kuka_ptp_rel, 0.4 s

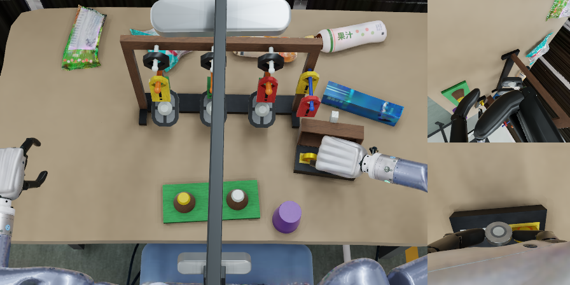R joints 23 -77 42 -58 -3 -58 -152, 365 -273 68, 10 1 -100, 21 98 3, 32, tips -11 92 131, -25 113 151, -27 73 96, -43 81 86, -57 79 69. L joints -11 -71 4 -90 80 96 3, 330 389 176, 50 -63 -59, 83 16 54, 56, tips 24 79 133, 44 124 147, 37 72 86, 53 78 76, 67 77 62. Camera -72 0 1278, 38 0 -93, 1 -100 0

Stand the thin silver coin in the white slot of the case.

R: PTP_REL {A1 -2.28, A2 -2.13, A3 2.35, A4 3.85, A5 -1.95, A6 -2.39, A7 -9.19}
R: GRIP(16.8)
L: GRIP(57.3)
